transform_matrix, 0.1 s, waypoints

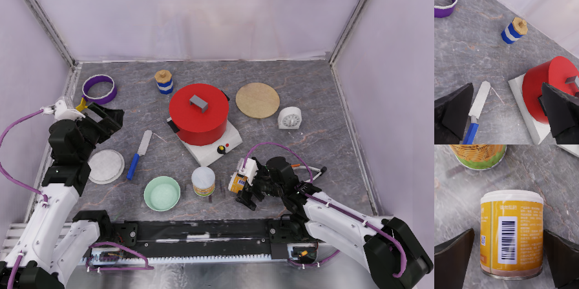R 147 -138 27, 33 73 -59, 91 -42 -1, 87. L 311 278 215, 97 -6 -25, 10 -81 58, 87. Camera -150 -31 903, 47 -2 -88, -2 -100 1
right matrix: 0.255 0.908 0.332 0.147 0.536 -0.418 0.734 -0.138 0.805 -0.009 -0.593 0.027; gripper: 0.087
left matrix: 0.237 0.104 0.966 0.311 0.590 -0.806 -0.058 0.278 0.772 0.583 -0.252 0.215; gripper: 0.087

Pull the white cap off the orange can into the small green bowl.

right matrix: 0.256 0.904 0.341 0.149 0.533 -0.427 0.731 -0.138 0.806 -0.005 -0.591 0.028
left matrix: 0.237 0.103 0.966 0.311 0.589 -0.806 -0.058 0.278 0.772 0.583 -0.252 0.216
